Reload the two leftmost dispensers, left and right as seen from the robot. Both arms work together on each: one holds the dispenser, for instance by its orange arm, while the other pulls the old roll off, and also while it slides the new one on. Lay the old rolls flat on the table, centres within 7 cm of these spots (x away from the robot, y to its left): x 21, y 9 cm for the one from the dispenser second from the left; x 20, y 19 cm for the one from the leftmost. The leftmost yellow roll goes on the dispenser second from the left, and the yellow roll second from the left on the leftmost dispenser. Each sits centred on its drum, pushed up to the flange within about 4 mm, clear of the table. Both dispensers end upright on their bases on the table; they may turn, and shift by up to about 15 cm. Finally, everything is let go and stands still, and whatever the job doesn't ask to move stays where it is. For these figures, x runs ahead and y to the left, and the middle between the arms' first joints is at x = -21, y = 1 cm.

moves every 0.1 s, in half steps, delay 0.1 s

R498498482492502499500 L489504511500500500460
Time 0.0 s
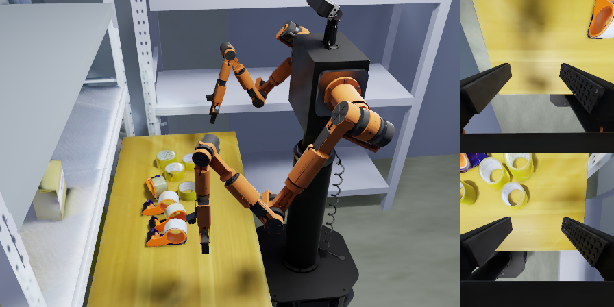C535 R482746676473596496494502600074e540730701 L483745476499600499491501600072e535717476

R497500466486506497500 L471508527500500502460
R492500437475510494500 L451514546500500504461
R488498412465514493500 L436520560502500504480
R487494388455516492500 L427522569501502506500
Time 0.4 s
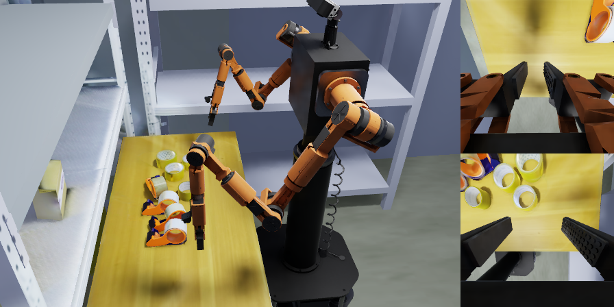C535 R480745666474595484499516599074e539731694 L477748481499600499491501600024e533717479

R484492372449518491500 L422524575
R485492368447520489500 L420524577
R485494368447520489500e534512415 L420524577501500506500
R485494368449518489500e544510416 L420524577501500508500
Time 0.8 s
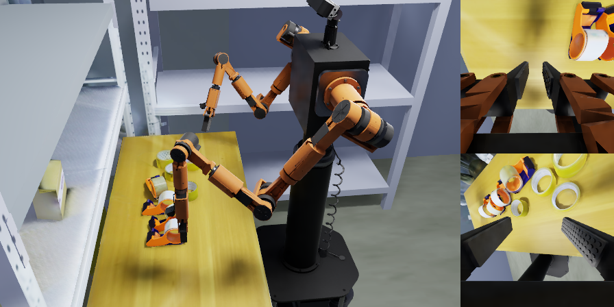C535 R475742639475585454513550585074e542733675 L462755495497600499491501600022e527713487

R484494370449518489500 L420524577
R484492370447518489500 L420522577500502504500
R484492370447518489500 L420520577499502506500e457448526
R484494370447520489500 L431530566e464454517
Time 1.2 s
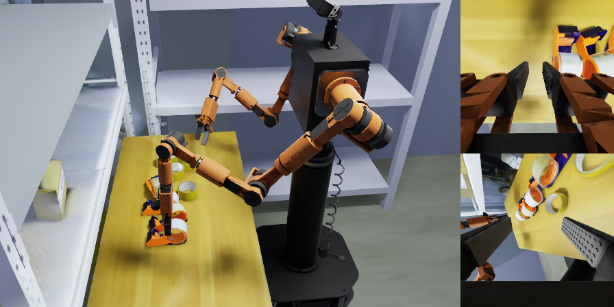C535 R471739612472564428527577558074e552734657 L446761510495600499492501600022e521706496

R484494370447520489500e579496435 L441540555
R487496384453516489500e570498461 L465538535
R489498403461514490500 L484530517
R493498429471512491500 L493516507e500502484
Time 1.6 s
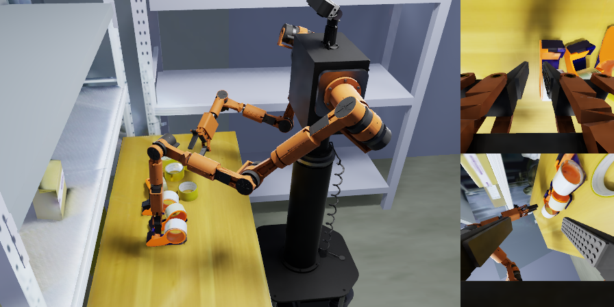C535 R466737586465537414537590523074e566733644 L437770519493600499492500600022e516699499

R497500449480508494500e530502497 L495502508e498500480
R500504478490504497500e516510518 L495496506
R504510498 L493494505
R502508502 L493494507
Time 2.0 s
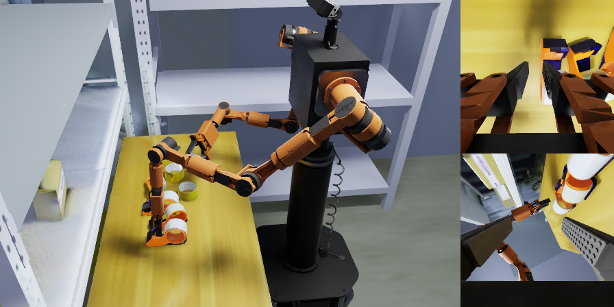C535 R465736577462527411540591510074e571732640 L438772518494600499492501600022e516699497

R502508500 L493494507
R504508500 L498496504
R504506502 L498496504
R502506502 L496498504
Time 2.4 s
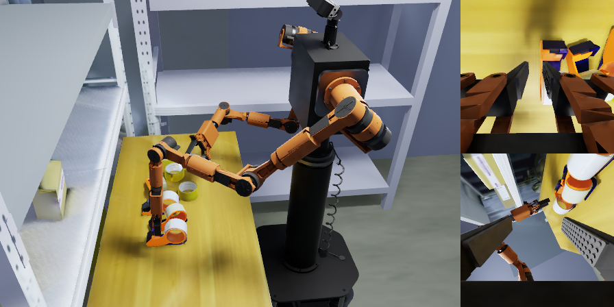C535 R465736577462526412540591510074e571732640 L437771518493600499492501600022e515699497

R502508502 L495498506
R504508502 L497498506
R504506500 L497496506
R502506500 L498496504
R502508502 L498498504
R504508502 L496498504
R504506500 L496498504
R502506502 L497498506
R502508502 L497496506
R502508502 L498496504
R504506500 L496498504
R504506500 L495498506
R504508502 L497498506
R502508502 L498496504
R502506500 L498496504
R504506500 L498498504
R504508502 L496498504
R502508502 L495496506
R502506502 L495514514500500504500
R504506500 L492532523
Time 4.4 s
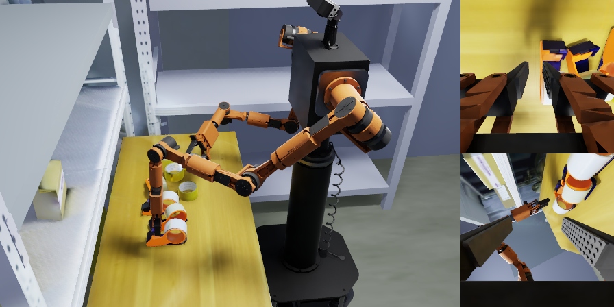C535 R465736577462526412540591510074e571732641 L437772519492600499492501600022e515699497

R504508500 L492546521
R502508502 L491552515
R502506502 L493548507e496496496
R504506500 L495542506e495496489
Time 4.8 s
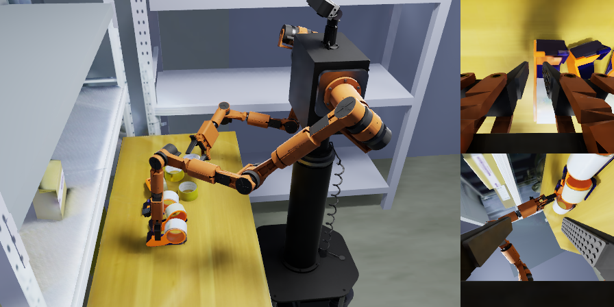C535 R465736577462526412540591510074e571732641 L436782522492600499492500600022e516700499

R504506500 L496522502502500502478
R502508502 L498504502502500502478
R502508502 L498498502500500500487
R504506500
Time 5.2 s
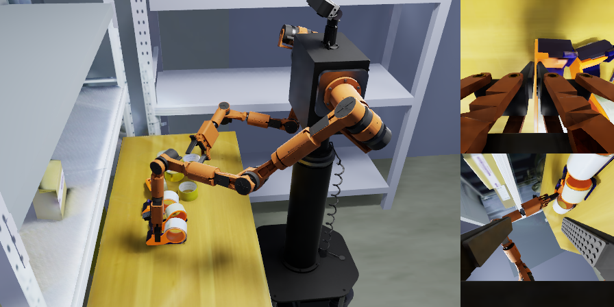C535 R465736577462526412540591510074e571732641 L435786522491600499492500600003e515699498

R504506500 L498498502
R504508502 Le497496492
R502508502 L498498504
R502506500
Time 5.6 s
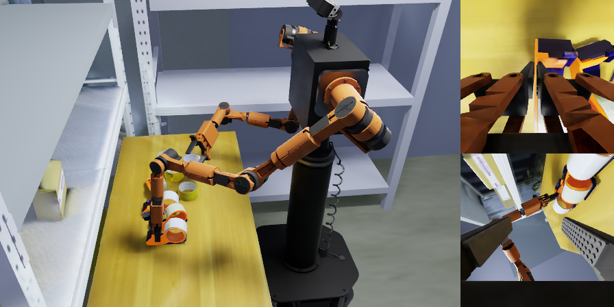C535 R465736577462526412540591510074e571732641 L435786522491600499492500600004e515698498

R504506500
R504508502
R502508502
R502506502
R504506500
R504506500
R504508502
R502508502
R502506500
R504506500
R504508502
R502508502
R502506502
R504506500
R504508500
R504508502
R502506502
R502506500
R504506500
R504508502
R502508502
R502508502 L500482500
R504506500 L500466498
R504506500e503516536 L500436496
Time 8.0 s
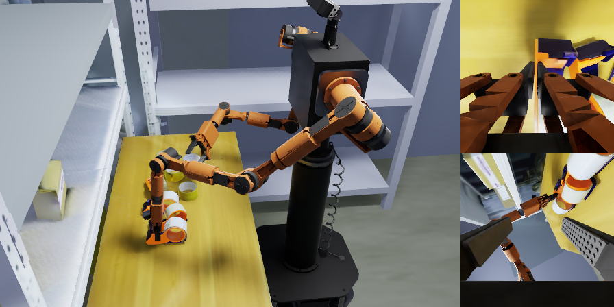C535 R465736577462526412540591510074e571732641 L435784522491600499492500600004e514698497

R502504500e499520550 L499412494
R501510492 L498398496
R500510476 L500392496
R499510466e499506514 L508404525506506505497e490484477
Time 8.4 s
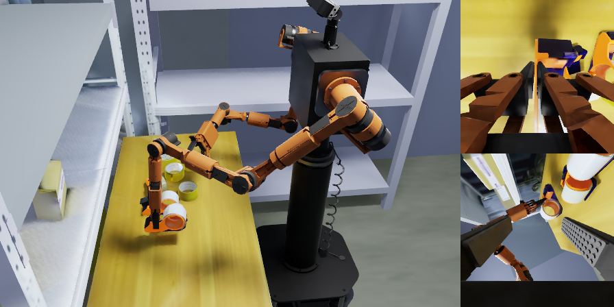C535 R465736576461527412540591510074e572735647 L435765522491600499492500600004e513696494

R499512464e496510524 L513416553511512509497e498496482
R499514466 L521444572515516511497
R500512462 L524466585517518512497
R499510464500500496500e493504509 L522484568511514507497
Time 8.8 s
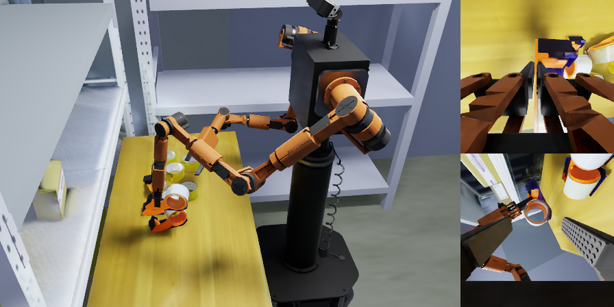C535 R465739568462527412541591510074e572735648 L438750533484598509501491600004e513695492

R501510468e490508519 L516490548508510505497
R499508486 L508496523504504502497
R500506498 L501500506e499500490
R502504502 Le497496490
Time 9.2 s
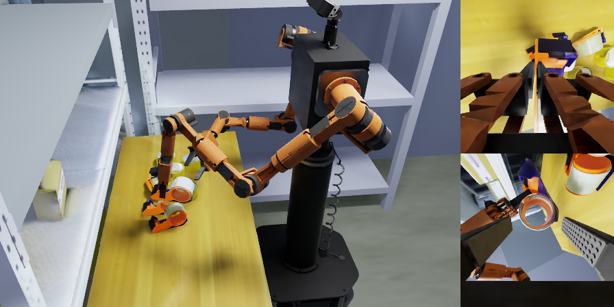C535 R465739563462527412542590510074e570736649 L441748541483597514507487599004e515698493

R502504500
hold
R502504500
R502504500
R500504502
hold
R505502486
R511502471
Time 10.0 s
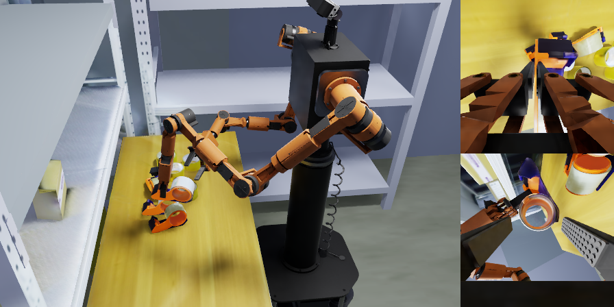C535 R465740563462527412542590510074e570736649 L441748542483597515507486599004e515698492

R515502449500498502500e502502500
R514504437e500502502
R506508438
R498508440
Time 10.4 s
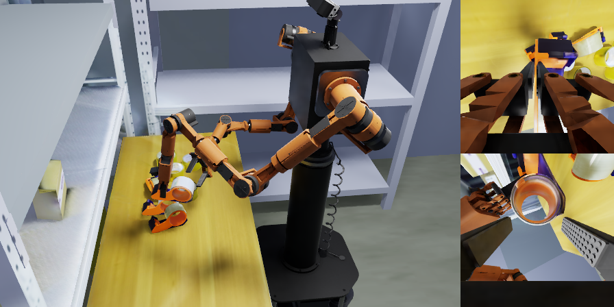C535 R467740552462527411541591510074e570736648 L441748542483597515507486599004e515698492

R491510451e478498500
R485510464e468504515
R479514486
R476512500
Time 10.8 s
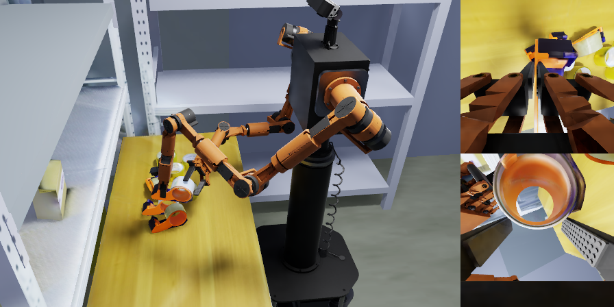C535 R465742543463527411541591510074e566735647 L441748542483597515507486599004e515698492

R486508503500500500488
R496504502500502500488e491504515
R498502502500502500489e495504514
R498504504
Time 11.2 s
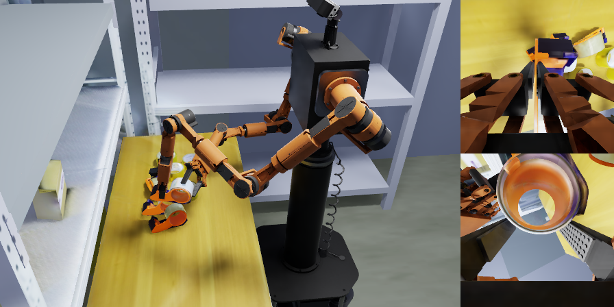C535 R463743542463526411540591510066e563735648 L440748541482597514507487599004e515698492

R500504502
R500504502
R501502512500500498506
R500500524
R499500530
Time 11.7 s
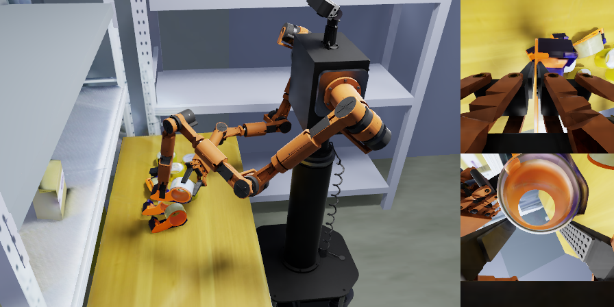C535 R463742543463526411540591510066e563735649 L440748541482597514506487599004e515698492

R501500530e497510536
R500502518e495508530
R497504508 L500500496
hold
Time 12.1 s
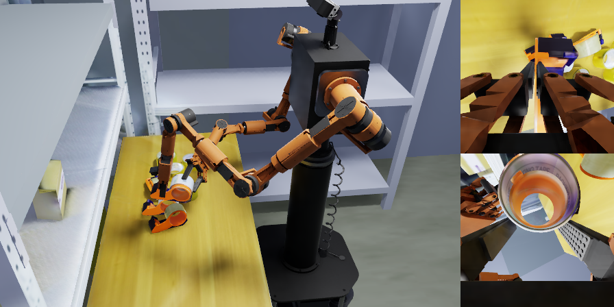C535 R464742548463526411540591510065e563737655 L440748542482597515506486599003e514698492

R498502502
R498504502
R498502502
R500502502
R500504502
R510504501501500506514
R522502498503500514509
R518508500501498526508
R510512501503496534500
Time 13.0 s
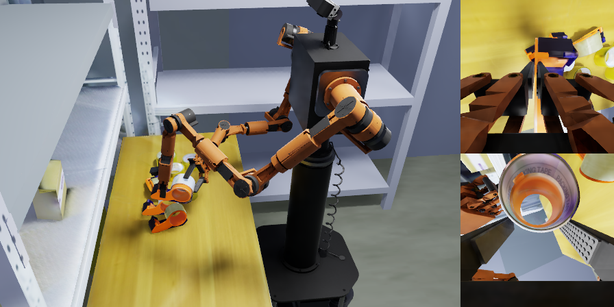C535 R465742548461525412536593511070e565737655 L441748542482597514507487599004e514698492

R504514504503496534500e507508533
R504514504503494536500e503508530
R511508529502496522500
R519498550499500506500
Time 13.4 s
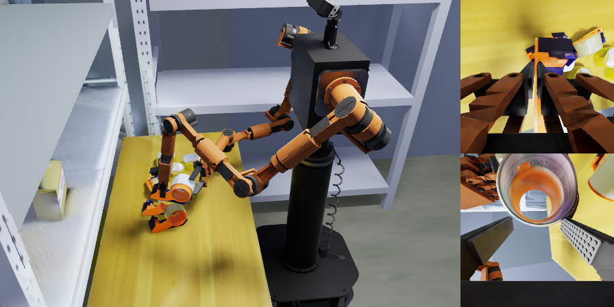C535 R467745549459516410506599514072e568739662 L440748542482597514507487599004e514698492

R514490568500500502460
R507486577500500500460
R475468554500500500461
R447454525500500500481
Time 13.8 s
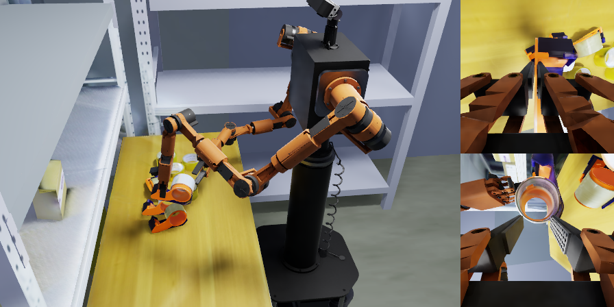C535 R469742562459515410505599514034e571741671 L440748542482597514507487599004e514698492

R447458503
R461470490
R478488474
R491502463
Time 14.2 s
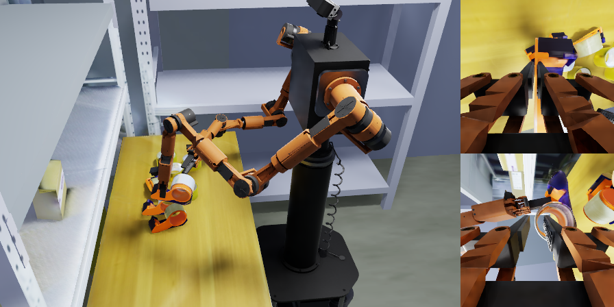C535 R459734563459514410504599514023e562739670 L440748542482597514507487599004e514698492

R498506462
R497504464e499496466
R498502480500500500478e502496476
R501500494500500500478
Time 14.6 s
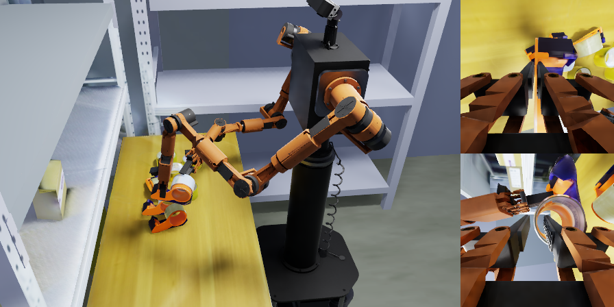C535 R459735555459514410505599514019e560739665 L440748542482597514507487599004e514698492

R500502500500500500487
hold
hold
hold
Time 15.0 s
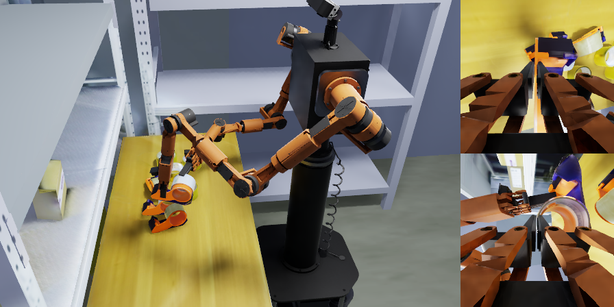C535 R458734555459514410504599514002e560738664 L441748542483597515507487599004e514698492

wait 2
R502498518
R505494537
R507494557
R507492569
R525502555511492507500
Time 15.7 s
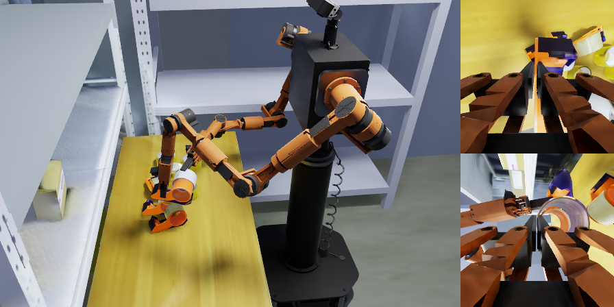C535 R459733562459514410504599514001e561739668 L441748542483597515507487599004e514698492

R543510536519482514500
R563522518528472523500
R576530507536466528500
R582534504537464530500
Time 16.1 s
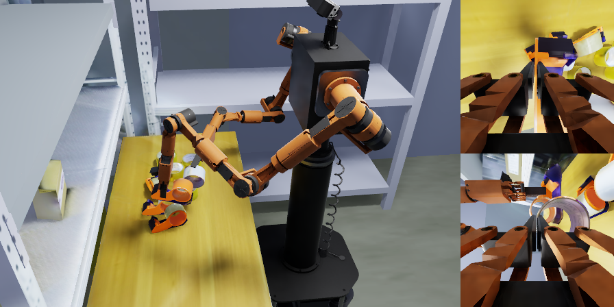C535 R468736570468522408492596526001e560740680 L441748542483597515507487599004e514698492

R580534506537462530500e471492531
R576534499537462530500e462490516
R571532493537462530500
R555538475537462530500
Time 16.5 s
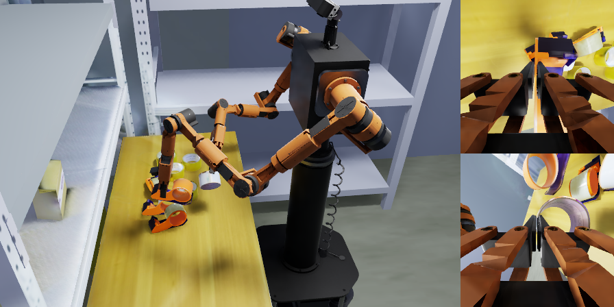C535 R487744570489546412459579546001e551737686 L441748542483597515507487599004e514698492

R540540460537462532500
R528540442537462532500
R518542433537462532500
R515540429535462530500
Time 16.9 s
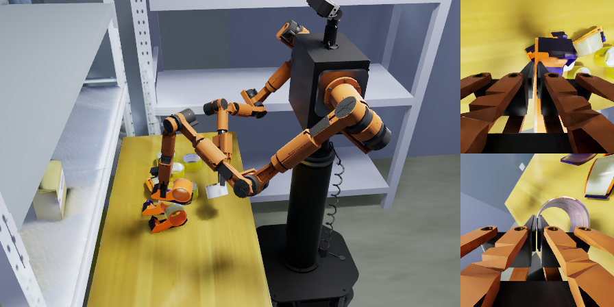C535 R495753561499567426430552548001e536732678 L441748542483597515507487599004e514698492

R515540429535462530500
R515540429537462532500
R515540427537462532500
R514538433534466527500
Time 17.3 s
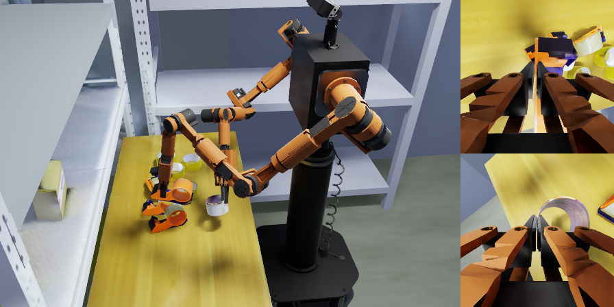C535 R498763547500585447409522536001e522722658 L441748542483597515507487599004e514698492

R514534441530468525500
R510538459520478518500
R509542471513486511500e529494445
R503546486507492507500e537512467
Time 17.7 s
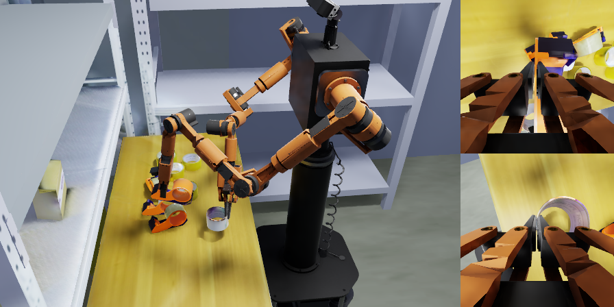C535 R500771536494593464402501519001e519713640 L441748542483597515507487599004e514698492

R507544489
R502542496
R500538500
R500522500502500500524
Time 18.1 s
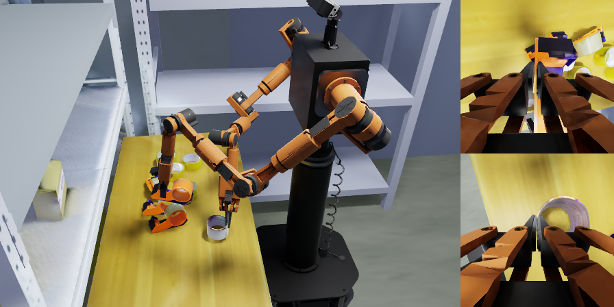C535 R501780534493594465401499517001e525715637 L441748542483597515507487599004e514698492

R500506500502500500524e515506491
R500500500500500500520e515506493
hold
hold
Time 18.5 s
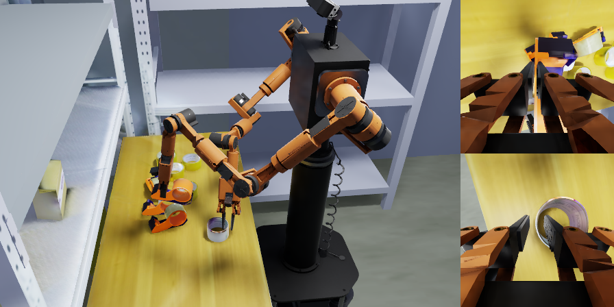C535 R500782535493594466401499517024e527716636 L441748542483597515507487599004e514698492

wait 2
R500482500
R500464500
R498438502
R496418504
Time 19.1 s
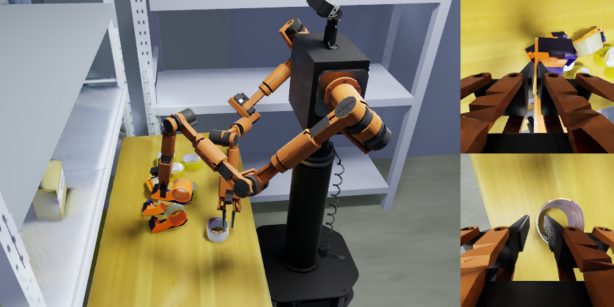C535 R501779535493594467401499516024e526716636 L441748542483597515507487599004e514698492

R475430534500512500500
R454448564500524500500
R437478588500532500500
R430494598500536500500
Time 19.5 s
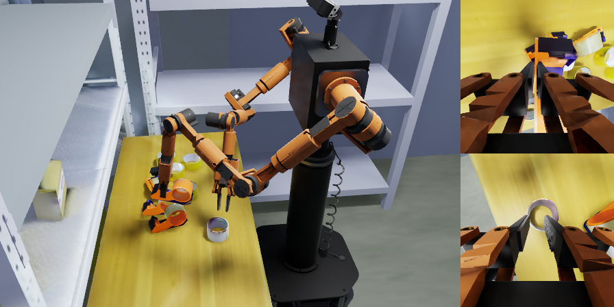C535 R496764542491594467403499525024e521713639 L441748542483597515507487599004e514698492

R428504606502536500500
R428502604500536500500
R428502604500538500500
R428502604500538500500
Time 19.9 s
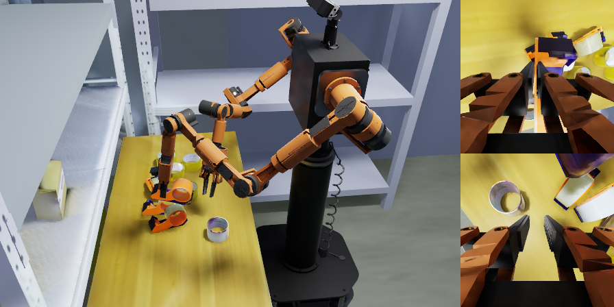C535 R479763565481594471415499553024e518718655 L441748542483597515507487599004e514698492

R430502602500536500500
R430502604500536500500
R428500604500536500500
R428500604500536500500
